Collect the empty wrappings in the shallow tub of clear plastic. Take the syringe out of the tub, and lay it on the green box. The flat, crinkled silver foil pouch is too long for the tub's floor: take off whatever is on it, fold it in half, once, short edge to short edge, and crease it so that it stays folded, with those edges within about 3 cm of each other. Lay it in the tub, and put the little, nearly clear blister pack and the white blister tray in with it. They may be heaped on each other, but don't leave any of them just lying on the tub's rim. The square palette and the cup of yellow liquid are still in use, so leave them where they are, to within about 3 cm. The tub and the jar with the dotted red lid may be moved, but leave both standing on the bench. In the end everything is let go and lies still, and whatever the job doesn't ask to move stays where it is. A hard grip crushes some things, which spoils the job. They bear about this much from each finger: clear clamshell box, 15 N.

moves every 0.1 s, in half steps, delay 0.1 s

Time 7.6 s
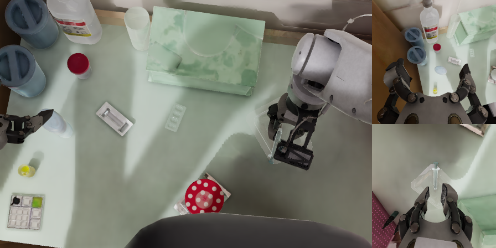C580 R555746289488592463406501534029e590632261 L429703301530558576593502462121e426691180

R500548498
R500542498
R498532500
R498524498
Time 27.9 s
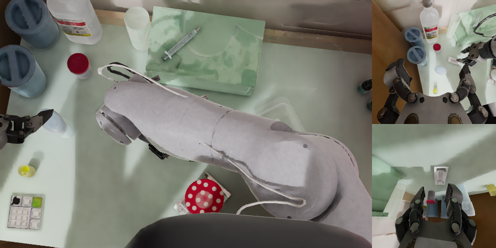C580 R468746301481597518434501425052e541642259 L429703301530558576593502462121e426691180

R479510498
R486508501
R486508499502498500500e497526493
R485510497e497528493
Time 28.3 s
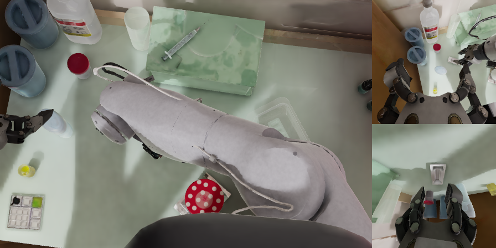C580 R465748301480596518435501424052e539646257 L429703301530558576593502462121e426691180

R484510493
R491506498
R493502497
hold
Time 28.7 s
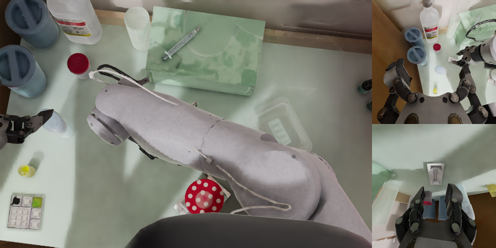C580 R463749301480596518435501424052e538649256 L429703301530558576593502462121e426691180

hold
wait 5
R498518500
R498538500
R497542494
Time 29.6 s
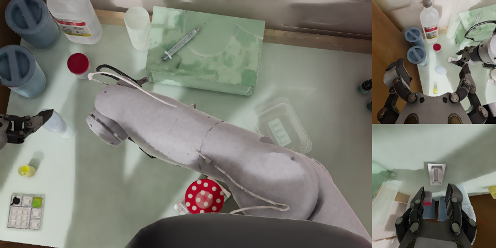C580 R462751302480596519436502423052e537652255 L429703301530558576593502462121e426691180

R497536493
R497526494
R499522492
R500512498500500502479
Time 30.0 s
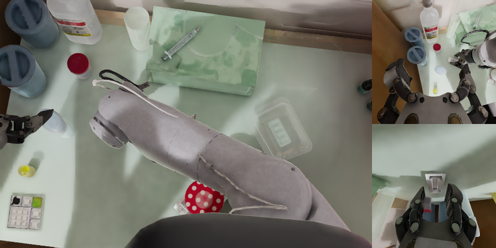C580 R462757301479596518436501423052e536660251 L429703301530558576593502462121e426691180

R500504500500500500479
R500502500500500500486
R500500502500500500495
R500500502500500500495
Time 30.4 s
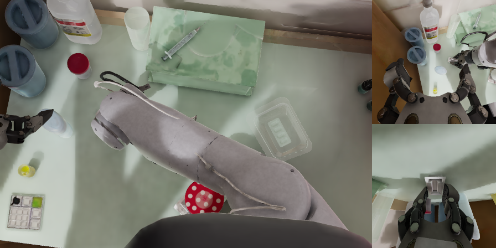C580 R462758301479596518436500423036e536661251 L429703301530558576593502462121e426691180

R500500502500500500495
R500488500500500500505
R500476500
R500458502
R503448506e516448530
R503464506e508458519
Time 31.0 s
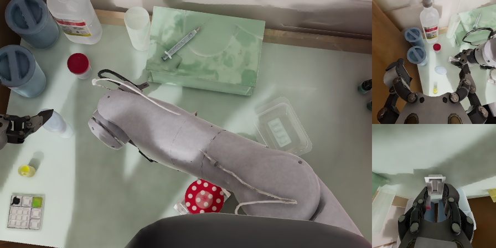C580 R461753300478596517435499424036e538658253 L429703301530558576593502462121e426691180

R508486513505498495500
hold
hold
hold
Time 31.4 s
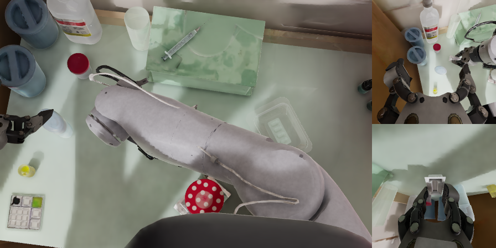C580 R462750301479596518436501424036e540653256 L429703301530558576593502462121e426691180

hold
R535470500500506500500
R569440497500510500500
R590428503500512502500
R594434505500512502500e596418533
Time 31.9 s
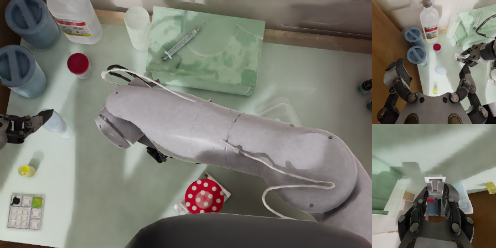C580 R470743299481596519432501427036e549647260 L429703301530558576593502462121e426691180

R586456500500510500500e577430520
R585472507504508497500
R573484499500508500500
R573492497500508500500
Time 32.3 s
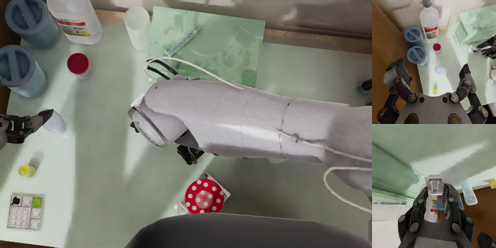C580 R486735299482596521427501432036e565636264 L429703301530558576593502462121e426691180

R575496496500508500500
R579500495500510500500e558474495
R579500497500510500500e557472491
R581498497500508498500
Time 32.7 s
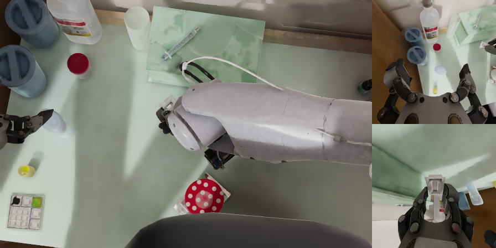C580 R501734298482596522423500437036e577632264 L429703301530558576593502462121e426691180

R579498497500508500500
R549498499
R548498497500506500500
R560498495500508500500
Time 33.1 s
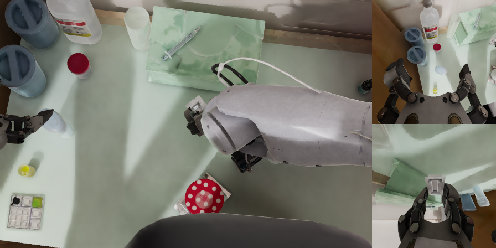C580 R513734298484596523420501440036e588629261 L429703301530558576593502462121e426691180

R579500495500510500500
R548500497500506500500
R546502497500506500500
R558506495500506500500
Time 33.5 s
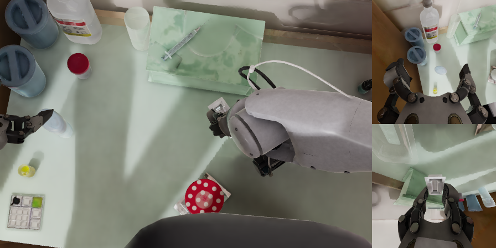C580 R525734297485596524417501444036e596628258 L429703301530558576593502462121e426691180

R574510494498510500500e543484478
R572516493500510500500e539488479
R572524493500508500500
R567530489498508500500
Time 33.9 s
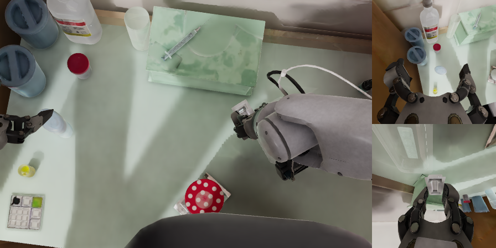C580 R538737296486596524414501449036e603626254 L429703301530558576593502462121e426691180

R565536490500510500500
R561542489500510500500
R554542486498508500500e516508489
R545546492e504510497
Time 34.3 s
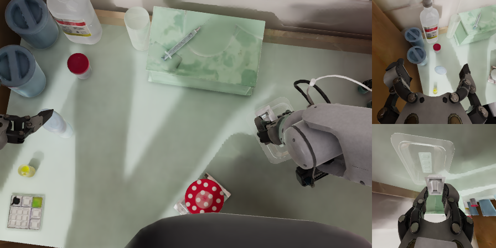C580 R550744294487596525411501454036e609629251 L429703301530558576593502462121e426691180

R538552497
R522536498
R507526495
R500522500
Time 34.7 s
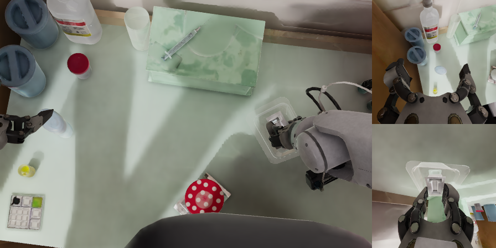C580 R556752294488596525411501455036e610632250 L429703301530558576593502462121e426691180

R500520498e484504511
R500514498e484498511
R500506500500500498514
R498500502500500500509
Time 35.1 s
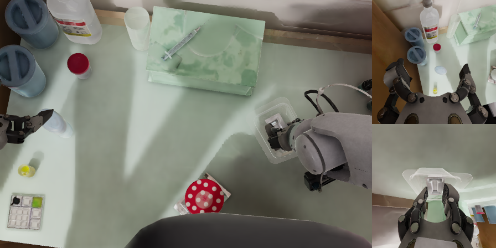C580 R556755293488596525411501455037e608633252 L429703301530558576593502462121e426691180

R498500502500500500505
hold
hold
hold
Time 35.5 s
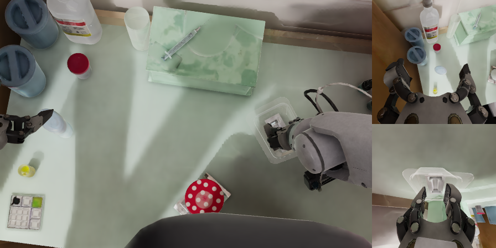C580 R556756294488596525411501455045e607632252 L429703301530558576593502462121e426691180

R498488500
R498474500
R498456500
R500446502
R500464502
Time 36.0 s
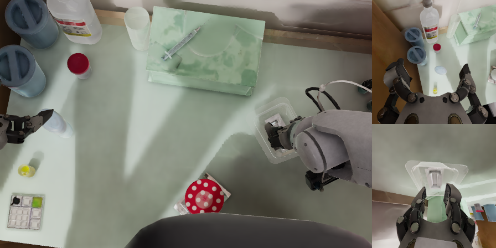C580 R556750293489596524411501455045e608629251 L429703301530558576593502462121e426691180

R501486504
hold
hold
R480464479496512499514
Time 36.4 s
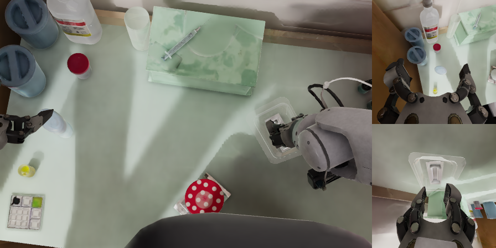C580 R556747294488596525411501455045e609626250 L429703301530558576593502462121e426691180

R458428461489522498514
R437412455487522498525
R439418457489524498518
R437440455492520500520
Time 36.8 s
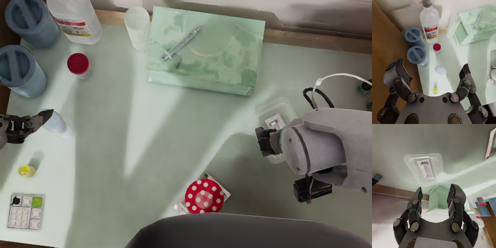C580 R549734286495598519404501471069e609621250 L429703301530558576593502462121e426691180

R439460455492516500512
R448474459492514500507e471492518
R445484455492514501508e465496521
R445490455492514500507
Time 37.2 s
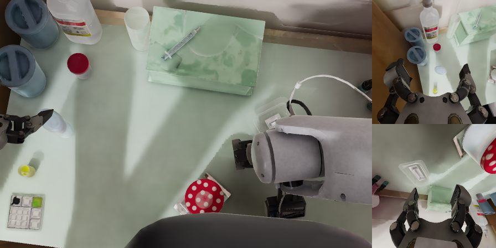C580 R538726277498599513401500485086e604620253 L429703301530558576593502462121e426691180

R442496450490514500505
R442500450492514500508e434478529
R443498454494512499507e431482525
R449500457494512499505
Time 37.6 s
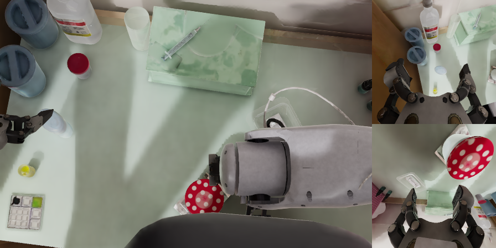C580 R527726267499600506400499499095e595619258 L429703301530558576593502462121e426691180

R464500472496506499500
R469502475496506499507e453480511
R469500477496508501507e447466508
R477500484500506498505
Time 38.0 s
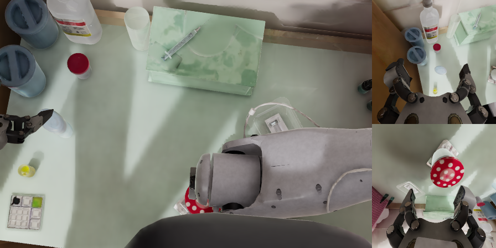C580 R519726260499600501400499506102e586618260 L429703301530558576593502462121e426691180

R481500487500504498500
R483500487498504500500e459470500
R484500489e455460496
R493500497501502496500
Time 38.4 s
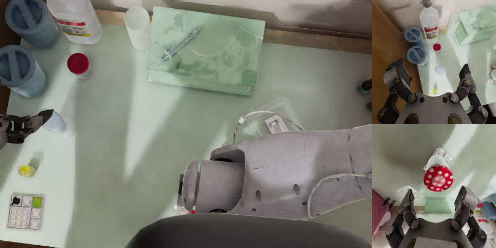C580 R515726257499600499401499510105e578613261 L429703301530558576593502462121e426691180

R491500496
R489500494500502500500e464472494
R488500492498504500500e460466491
hold
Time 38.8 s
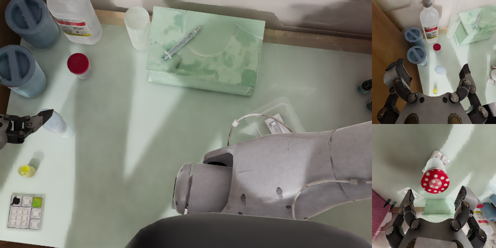C580 R513726255500600498401500513105e572609260 L429703301530558576593502462121e426691180

hold
Re491492498
Re491492498
hold
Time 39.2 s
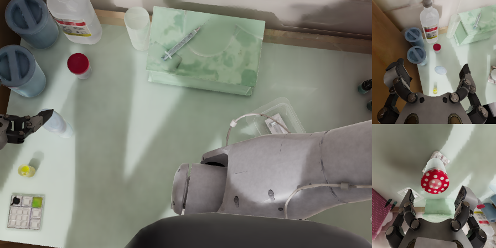C580 R513726255500600498401501513105e569606260 L429703301530558576593502462121e426691180

hold
hold
R500522502
R501542506
R502536502
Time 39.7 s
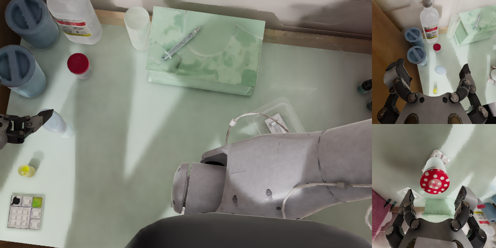C580 R513728256500600499401501513105e568607260 L429703301530558576593502462121e426691180

R500526498e480506502
R500524498e480504500
R502514500500498500460
R500504498500498500460
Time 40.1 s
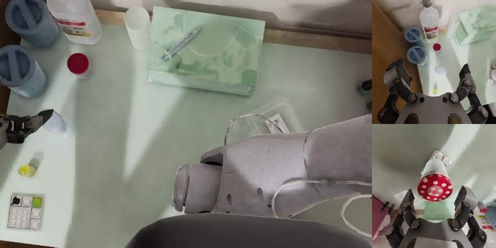C580 R513734256500600498401501513099e565610261 L429703301530558576593502462121e426691180

R500500498500500500468
R500500498500500500479
R500500498500500500479
R500500498500500500479
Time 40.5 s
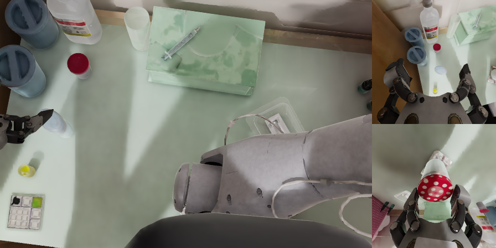C580 R513734256500600498401501513083e565610261 L429703301530558576593502462121e426691180

R500492498
R500484498
R500470500
R500460502
R499472504
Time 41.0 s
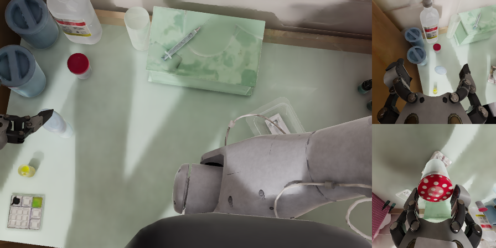C580 R513730255501600498401501513083e565608260 L429703301530558576593502462121e426691180

R499490504e497486494
hold
hold
hold
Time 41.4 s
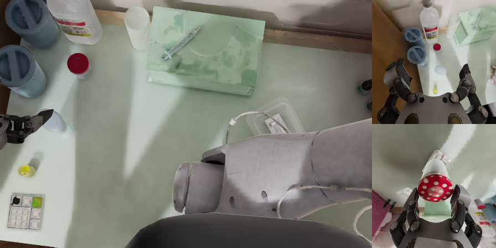C580 R513728256500600498401501513083e566605259 L429703301530558576593502462121e426691180

hold
R529498491500510500490
R555500479500518500490
R569500477500520500490
R567500477500520500490
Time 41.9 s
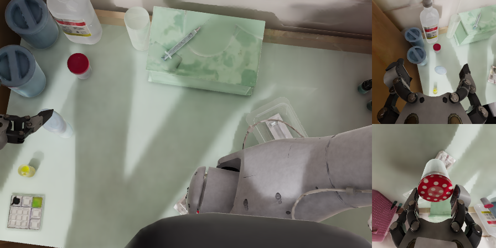C580 R520728253500600499402500521083e570603258 L429703301530558576593502462121e426691180

R571502479500522500490
R567504479500520500490
R565514478498516498490
R559524479498512498490e553522498
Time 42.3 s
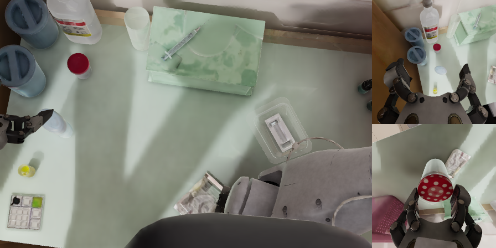C580 R533729249500600499406500534083e580602257 L429703301530558576593502462121e426691180

R538518487500508500490e539522501
R514518489
R502522498
R502520498
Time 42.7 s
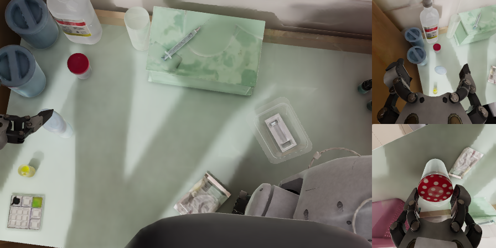C580 R539733247500600499407500538083e585605257 L429703301530558576593502462121e426691180

R500514500
R500508500500500500518
R500504502500500500518
R500502502500500500515
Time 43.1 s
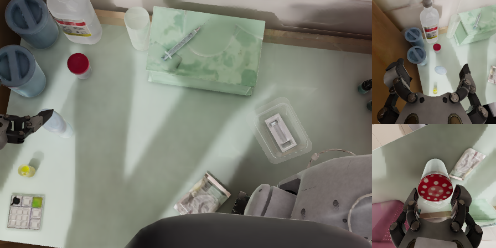C580 R539735247500600498407500538091e585607258 L429703301530558576593502462121e426691180

hold
hold
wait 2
R500488500
R500476500
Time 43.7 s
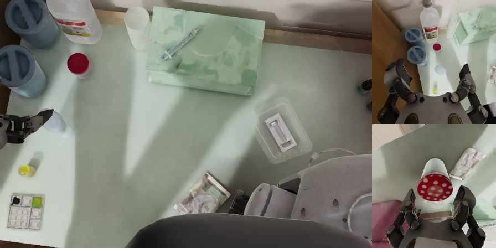C580 R539735247500600498408500538100e585607257 L429703301530558576593502462121e426691180

R498458500
R498446500
R498462502
R499486504
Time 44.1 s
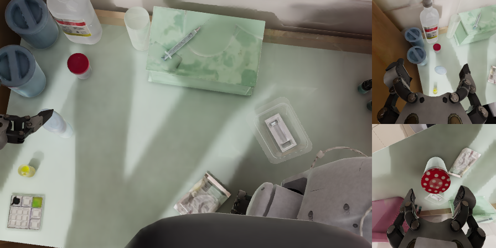C580 R539727247500600498407501538100e587601255 L429703301530558576593502462121e426691180

hold
hold
hold
R471500507500506500479
R442500515500512500479
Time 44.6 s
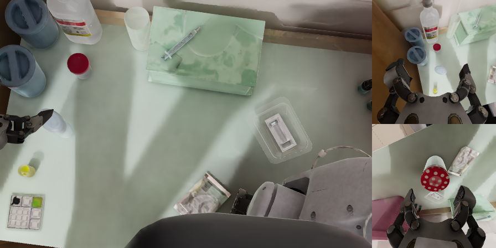C580 R539726247500600498408501539096e586600254 L429703301530558576593502462121e426691180

R429502521500512500487
R428504520500512500477
R426506520502512500478
R428506518502510502487e459530518
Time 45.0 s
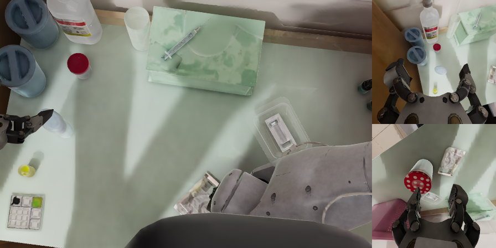C580 R526727251500600498413501549066e577604258 L429703301530558576593502462121e426691180

R432516517500512502479e459540520
R432528515498516500481
R447526512500512500489
R457540510500510500493
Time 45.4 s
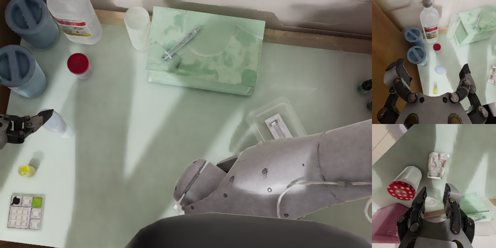C580 R513730254500600498418501557042e568611261 L429703301530558576593502462121e426691180

R465554509500512500494
R471556506500512500500e480566514
R480548500500510500494e492564512
R483540497498510500495
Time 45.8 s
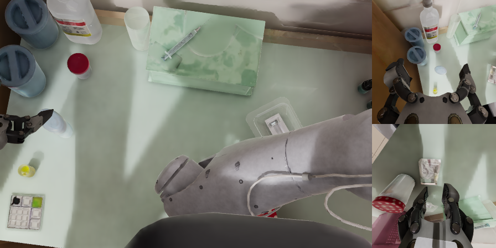C580 R507739257500600499423500563035e562620263 L429703301530558576593502462121e426691180

R487532498498508500500
R490528502
R492522501500504500500e502534502
R494518501e509534502
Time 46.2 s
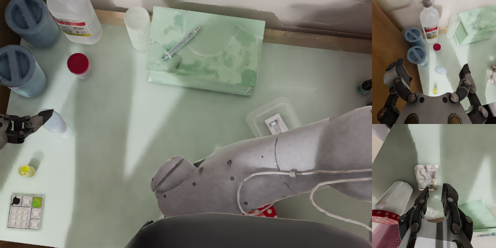C580 R504745257499600499426501567031e561627264 L429703301530558576593502462121e426691180

R493516497
R494514501500504500500
R494514501
R496514501500504500500
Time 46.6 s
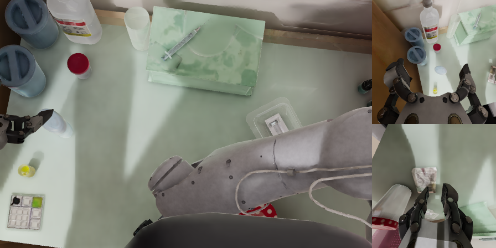C580 R503748257499600498427500569031e562632264 L429703301530558576593502462121e426691180

R498510500e506522501
R498504500e508516500
hold
hold
